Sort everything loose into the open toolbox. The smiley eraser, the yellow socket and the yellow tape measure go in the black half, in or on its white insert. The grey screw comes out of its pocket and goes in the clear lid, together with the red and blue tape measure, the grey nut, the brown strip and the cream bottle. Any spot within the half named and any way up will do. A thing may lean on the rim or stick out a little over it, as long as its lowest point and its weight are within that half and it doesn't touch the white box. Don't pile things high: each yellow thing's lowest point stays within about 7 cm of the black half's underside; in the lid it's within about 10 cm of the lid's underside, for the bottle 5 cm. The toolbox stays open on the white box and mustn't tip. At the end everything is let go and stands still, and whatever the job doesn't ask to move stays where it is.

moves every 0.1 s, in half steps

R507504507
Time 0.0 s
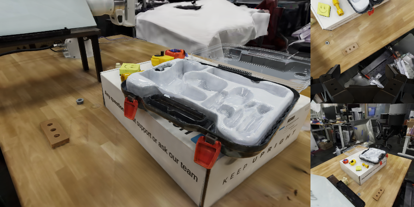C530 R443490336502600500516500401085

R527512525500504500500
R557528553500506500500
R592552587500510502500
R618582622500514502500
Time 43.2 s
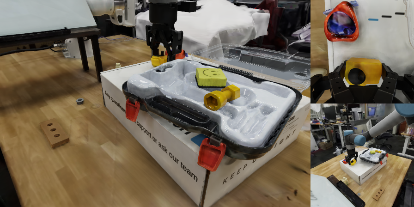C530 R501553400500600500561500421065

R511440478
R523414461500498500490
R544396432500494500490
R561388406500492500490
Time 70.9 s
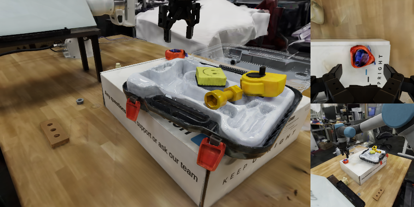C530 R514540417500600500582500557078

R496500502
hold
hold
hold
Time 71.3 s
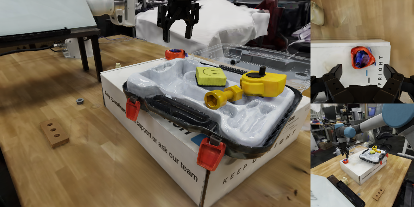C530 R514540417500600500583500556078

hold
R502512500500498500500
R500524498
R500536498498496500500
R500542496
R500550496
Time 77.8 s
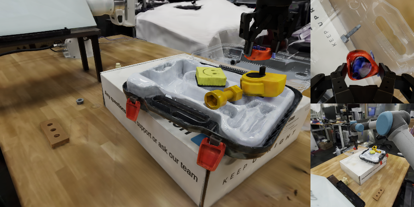C530 R565542386499600500599501513060

R498496502
R500494502
R500494502
R502494500
R502496500
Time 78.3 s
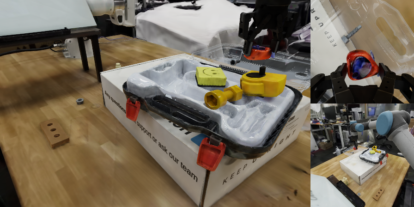C530 R565542386500600500599501513060

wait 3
R502510500
R502522500
R502522500
R500532498
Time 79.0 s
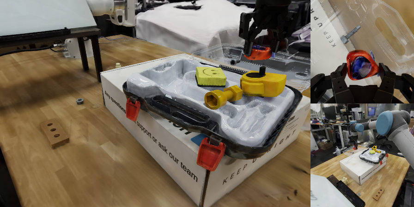C530 R566542386500600500599500513060

R498542498
R498546498
R498548498
R498542498
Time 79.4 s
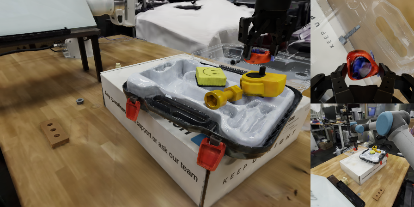C530 R566544386501600500599499513060

R498536498
R498528496498500502514
R496522497498500502512
R496500497498500502512
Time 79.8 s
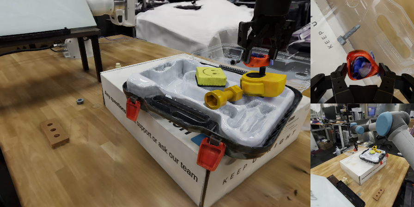C530 R566547386501600500599499513060

R498476498500500502512
R481440494500496502511
R467410492
R429388483500488500500
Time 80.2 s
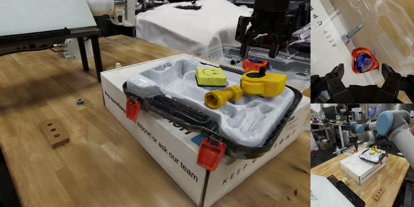C530 R564543385500600500599500514072

R396378477500484500500
R369376470500480500490
R390402476500482500490
R382402475502482500490
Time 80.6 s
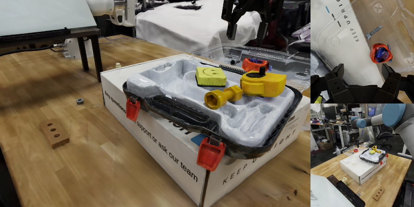C530 R551530382499600499598501521067

R392414477502484498490
R396418477502484498500
R415432482502488498500
R436446486500490498500
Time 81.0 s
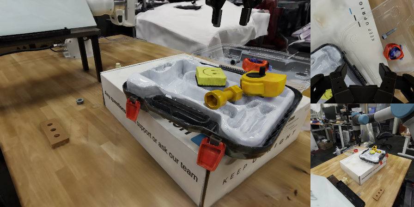C530 R539522379500600500596500527062

R457462493500494500500
R475474497
R486482498
R492486499
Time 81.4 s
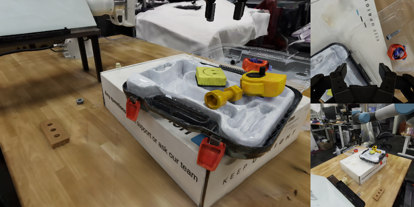C530 R536519379499600500596501529062

R494488501
R494488501
R496490500
R496492500
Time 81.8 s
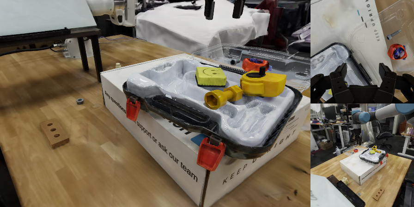C530 R535518379499600500596501529062

R498494500
hold
hold
hold
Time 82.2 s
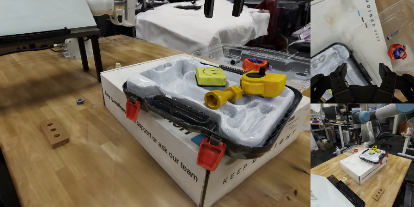C530 R535517379500600500596500529062

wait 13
R494506501
R478514503500496500500
R454526506500494500500
R421538510500490500500
R386550510500486498500
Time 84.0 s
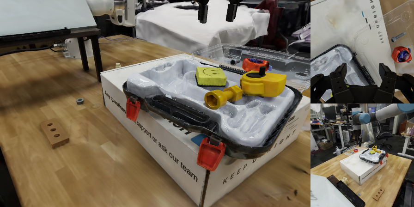C530 R531521379499600500595501531062

R352562509500482498500
R319576503502478498500
R291586492502476498500
R266596479502474500500
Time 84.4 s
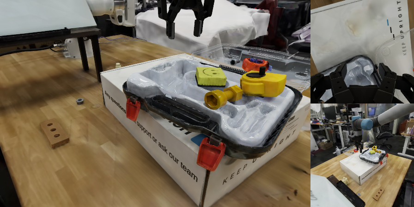C530 R511530380500600500592501539062

R314574479500478500500
R300578467500478500500
R289582454500478500500
R265590439500476498500
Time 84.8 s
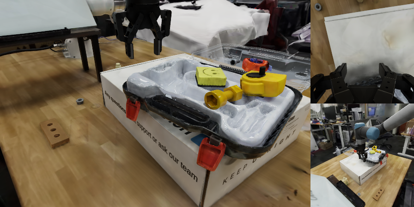C530 R486541376499600500588501547062

R312570447502480498500
R302574436502480498500
R303572426502480498500
R296576417500478500500
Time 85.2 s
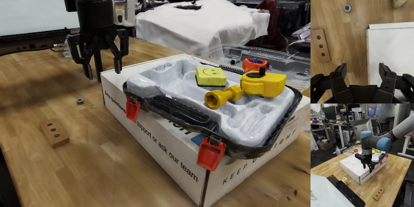C530 R462551369500600500584500555062

R297574411500478500500
R316566412500480500500
R347554423500484500500
R386538440500488498500
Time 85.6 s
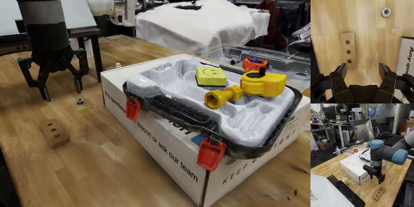C530 R441558360499600500579501561062

R427524461502492498500
R457512477
R478504489
R489500495
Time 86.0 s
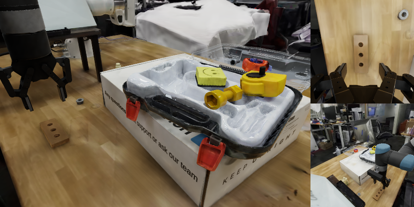C530 R433562355500600500578500563062

R496498499
hold
hold
hold
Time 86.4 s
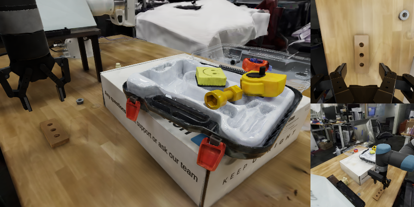C530 R432562355500600500577500563062

hold
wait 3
R500512500
R498524500
R498536500
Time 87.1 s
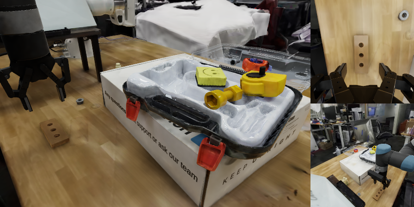C530 R432562355501600501577499564062

R496546499
R496550499
R496550499
R496552499
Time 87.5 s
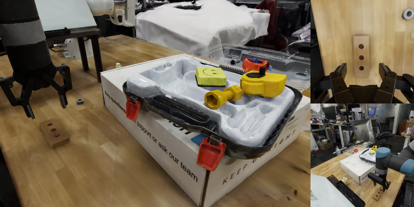C530 R432567355501600501577499564062

R496552499
R496552499
R496552499
R496554499
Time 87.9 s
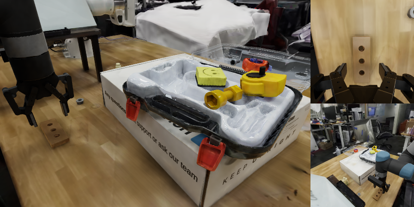C530 R432572355501600501577499564062

R496552499
R496546499
R496542499
R498530498
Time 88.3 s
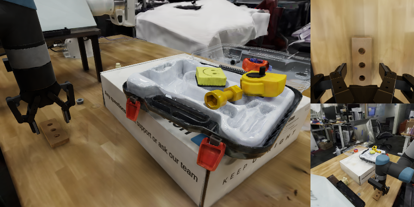C530 R431578355501600501577499564062

R498522498
R498514498
R498510498
R498508498
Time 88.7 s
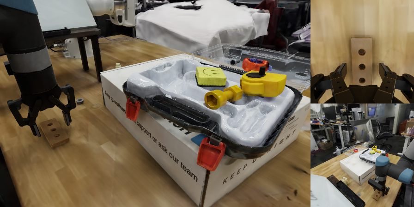C530 R431580355501600501577499564062

R498506498
R498504500498500502460
R496502500498500502460
R498498502498500502460
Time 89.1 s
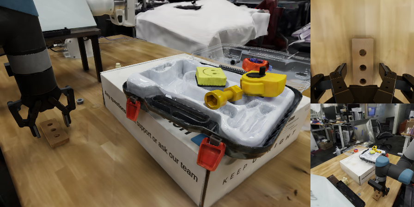C530 R431581355500600500577500564055

R498496502
R500494502500500500460
R502490502500500500462
R502474502500500498462
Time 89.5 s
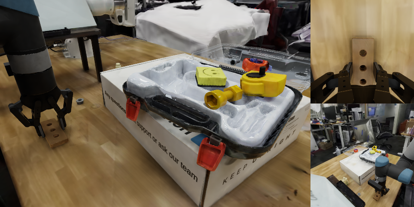C530 R431581355499600499577501563038

R504460501502500498462
R523430505
R541404507502498498490
R572382509502496500490
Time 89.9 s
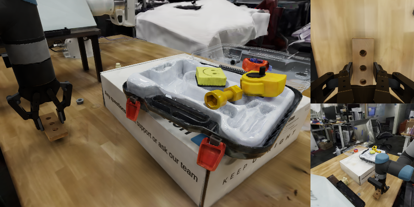C530 R432574355500600500577501564038

R596366510500494500490
R614356512500494500490
R594386508
R598382510502494498490
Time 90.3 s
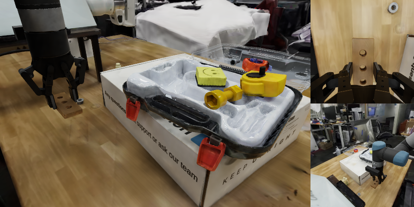C530 R443560357499600499575501566038

R604380509502494498490
R614368510502494498490
R594392506
R583402506502496498490
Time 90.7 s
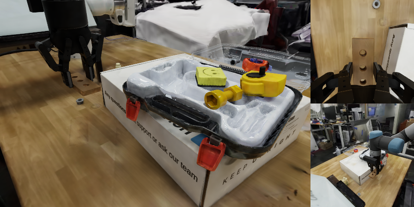C530 R455547358499600500574501567038

R575412505500496498490
R561428504
R549442504
R534458502
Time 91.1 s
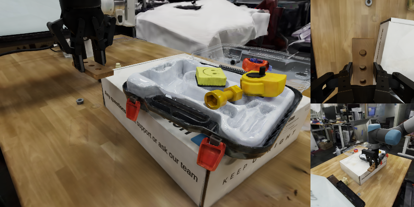C530 R462539359499600499573501569038

R522472499
R514480498
R510486497
R508488497
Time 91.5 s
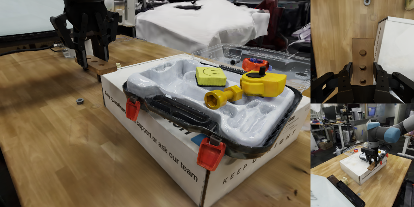C530 R463537359499600499573501569038

R508488497
R506490497
R504492500
R502496500
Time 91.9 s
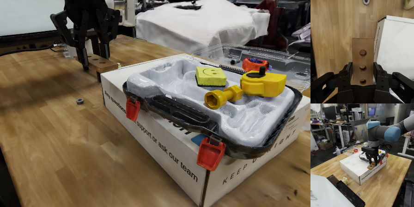C530 R464536358500600500573500569038

hold
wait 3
R506500503
R528496511500498500490
R561488521500496500490
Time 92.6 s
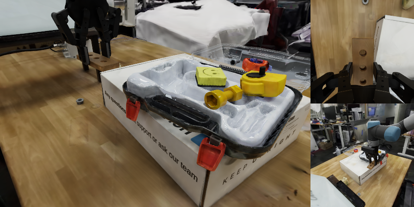C530 R465535359500600500573500569038

R603482531
R644476542500494502490
R684474549500492502490
R716476553500490502490
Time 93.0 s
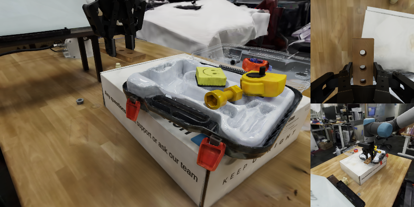C530 R478532363501600500571500570038

R742480552500488502490
R762490548500488502490
R704496533500490502490
R709506526500490502490
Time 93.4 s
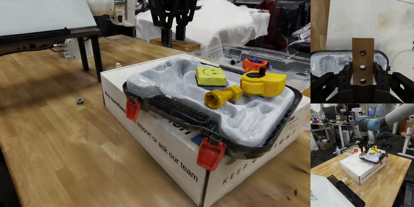C530 R510529369500600500568500574038

R712516518500490500490
R727526510500490500490
R732536503500490500490
R725542494500490502490
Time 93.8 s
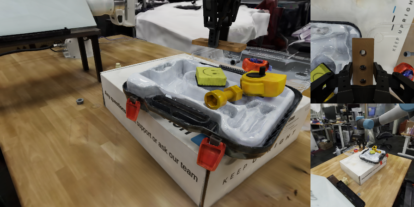C530 R536531371501600500564499576038

R704548486500490502490
R675548482498492502490
R639546481498494502490
R601538483
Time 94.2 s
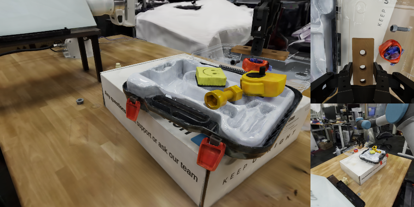C530 R558535370501600500562500579038

R563528488
R535522492
R518516496
R508514497
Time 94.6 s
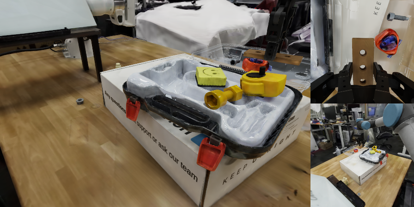C530 R564537369500600500561500579038

R504512498
R502510500
R500510500
R500508500
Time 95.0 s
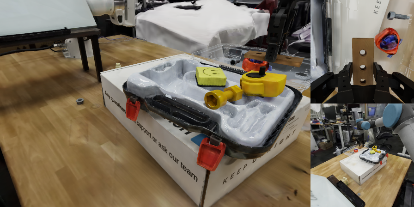C530 R564538368500600500561500579038

R498504500
hold
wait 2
R500510500
R500522500
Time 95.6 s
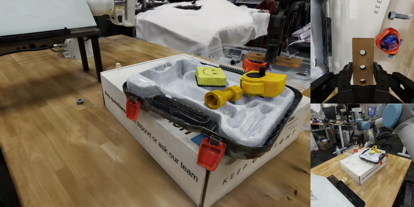C530 R564538368500600500561501579038

R500534500
R500544500
R500548500
R498552500
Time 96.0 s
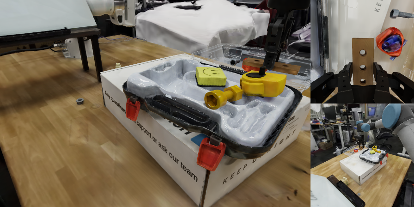C530 R564543368500600500561501579038

R498544500
R498538500
R500532500
R500524500
